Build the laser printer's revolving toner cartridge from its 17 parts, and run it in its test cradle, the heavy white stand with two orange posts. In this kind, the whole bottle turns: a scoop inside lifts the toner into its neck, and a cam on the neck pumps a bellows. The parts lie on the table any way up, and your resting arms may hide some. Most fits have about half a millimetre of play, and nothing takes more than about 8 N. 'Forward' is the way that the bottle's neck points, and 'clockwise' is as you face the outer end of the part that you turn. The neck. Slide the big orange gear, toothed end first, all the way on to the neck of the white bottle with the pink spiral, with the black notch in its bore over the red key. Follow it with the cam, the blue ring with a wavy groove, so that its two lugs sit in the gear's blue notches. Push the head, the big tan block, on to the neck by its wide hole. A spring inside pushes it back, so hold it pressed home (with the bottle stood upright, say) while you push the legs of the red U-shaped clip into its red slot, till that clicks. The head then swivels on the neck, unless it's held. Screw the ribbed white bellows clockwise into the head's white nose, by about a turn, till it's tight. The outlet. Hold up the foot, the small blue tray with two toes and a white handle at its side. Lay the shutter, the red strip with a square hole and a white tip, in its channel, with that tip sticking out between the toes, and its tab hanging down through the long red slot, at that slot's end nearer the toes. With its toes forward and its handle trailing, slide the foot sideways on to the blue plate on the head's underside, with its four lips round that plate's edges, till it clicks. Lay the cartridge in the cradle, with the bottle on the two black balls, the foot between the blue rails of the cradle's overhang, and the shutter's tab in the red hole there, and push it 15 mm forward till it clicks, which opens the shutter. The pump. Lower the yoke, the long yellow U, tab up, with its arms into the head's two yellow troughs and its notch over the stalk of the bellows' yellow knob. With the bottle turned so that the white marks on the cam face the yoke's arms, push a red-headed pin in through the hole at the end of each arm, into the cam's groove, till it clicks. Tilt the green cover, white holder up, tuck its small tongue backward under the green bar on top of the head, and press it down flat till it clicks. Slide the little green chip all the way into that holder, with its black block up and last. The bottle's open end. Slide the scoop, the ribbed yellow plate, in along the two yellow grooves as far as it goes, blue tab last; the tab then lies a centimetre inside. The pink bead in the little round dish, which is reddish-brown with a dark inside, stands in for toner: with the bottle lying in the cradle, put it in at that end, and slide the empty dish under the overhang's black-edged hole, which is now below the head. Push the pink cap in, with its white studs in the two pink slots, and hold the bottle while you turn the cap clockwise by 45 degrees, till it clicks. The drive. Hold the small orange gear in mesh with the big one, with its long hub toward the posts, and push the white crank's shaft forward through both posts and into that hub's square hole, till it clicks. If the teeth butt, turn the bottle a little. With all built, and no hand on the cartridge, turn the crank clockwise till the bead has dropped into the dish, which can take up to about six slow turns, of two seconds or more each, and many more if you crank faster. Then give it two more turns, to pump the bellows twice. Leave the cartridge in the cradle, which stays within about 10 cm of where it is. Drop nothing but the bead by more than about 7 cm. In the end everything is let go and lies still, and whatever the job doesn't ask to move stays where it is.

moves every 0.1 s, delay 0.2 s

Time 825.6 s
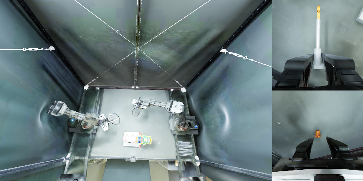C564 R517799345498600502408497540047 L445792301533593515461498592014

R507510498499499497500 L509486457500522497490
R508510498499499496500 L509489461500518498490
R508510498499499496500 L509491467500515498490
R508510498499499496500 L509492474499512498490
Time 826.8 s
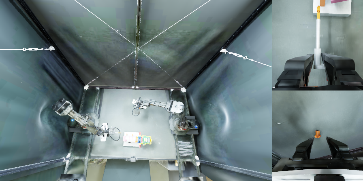C564 R517799345497600501408497540047 L451790279537593502500498600014

R508510498499499496500 L510494491499503497490
R508510498499499496500 L508493493498502497490
R507510498499499497500 L508493493498502497490
R507510497498499497500 L507494493499502498490
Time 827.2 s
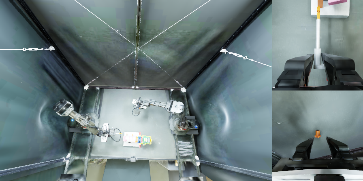C564 R517799345497600502408497540047 L452790278538593502501497600014

R508510497498499497500 L507493494499502498490
R508510497499499496500 L507493494499502498490
R508510497499499496500 L507493494499502498490
R508510498499499496500 L506494494499502498490
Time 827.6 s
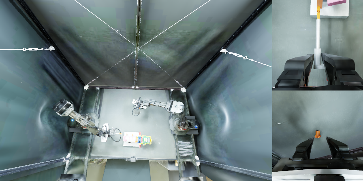C564 R517799345497600501408497540047 L452790277538593502502497600014

R508510498499499496500 L506494494499502498490
R507510498499499497500 L506494494499502498490
R507510498499499497500 L506494494499502498490
R508510498499499496500 L506494494499502498490
R508510498499499496500 L506494494499502498490
R508510498499499496500 L505495495
R508510497498499497500 L503497497
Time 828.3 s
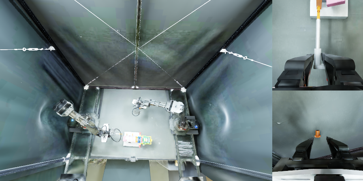C564 R517799345497600502408497540047 L453789277538592501502498600014

R508510497498499497500 L502498498
R507510497499499496500 L502499498
R507510498499499496500 L502499498
R508510498499499496500 L502498498
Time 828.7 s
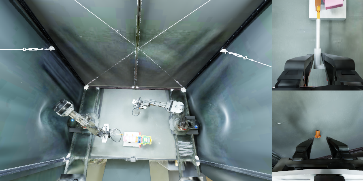C564 R517799345497600501408497540047 L454789276539592501503498600014

R507510498499499497500 L501498498
R507510498499499497500 L501498498
R507510498499499497500
R508510498499499496500
R508510498499499496500
R507510497498499497500
R507510497498499497500
R507510497499499496500
R508510498499499496500
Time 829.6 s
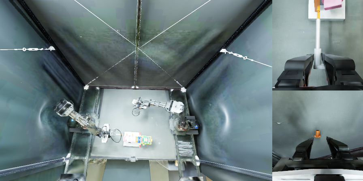C564 R517799345497600502408497540047 L454788276539592501503498600014

R508510498499499496500
R507510498499499497500
R507510498499499497500
R507515498500499495492
R507521498501499494492
R508528497501499495493
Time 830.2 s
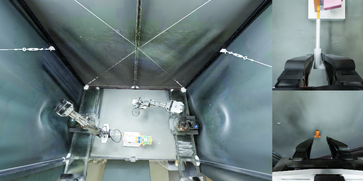C564 R517799345497600502408497540045 L454788276539592500503498600014

R507531496500499495500
R508529494499499495500
R508527493498498495500
R508526493498498495500
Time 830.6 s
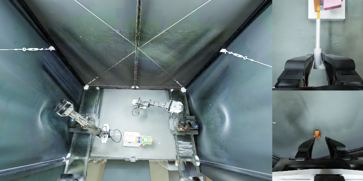C564 R517803347498600504409496541037 L454788276539592500503498600014

R509526493498498495500
R509524493498498495500
R509524493498498495500
R510524493498498495500
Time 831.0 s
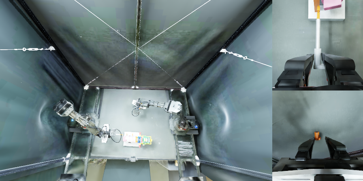C564 R516806347498600504409496541037 L454788276539592500503498600014

R510523493498498495500
R510520493498499495500
R510519493498499495500
R510519493498498495500
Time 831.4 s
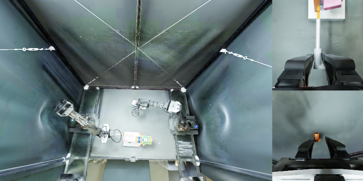C564 R516808347498600504409496541037 L454788276539592500503498600014

R510519493498498495500
R510519493498498495500
R510519493498499495500
R510519493498499495500
R510519493498498495500
R510509493498498495505
R509499492498498495505
R511497491498499495505
R511496491499498496500
R508500492499498497500
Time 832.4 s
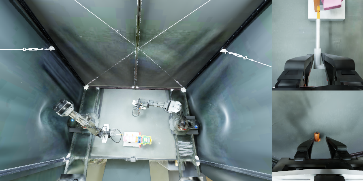C564 R517807347499600504409498541041 L454788276539592500503498600014

R508506492499498497500
R508509492498498496500
R508510493498498496500
R507509493499498496500
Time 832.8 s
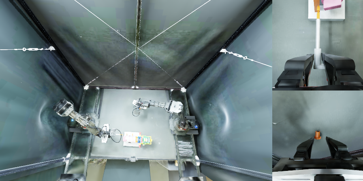C564 R518804346499600504409497541043 L454788276539592500503498600014

R507509494499498496500
R506509493499498496500
R506509493499498496500
R506509493499498497500
R506509494499498497500
R506509494499498497500
R507510494499498496500
R507510494499498496500
R507510494499498496500
R506510493499498497500
R506510493499498497500
R505508494499499497500
R505507496499499497500
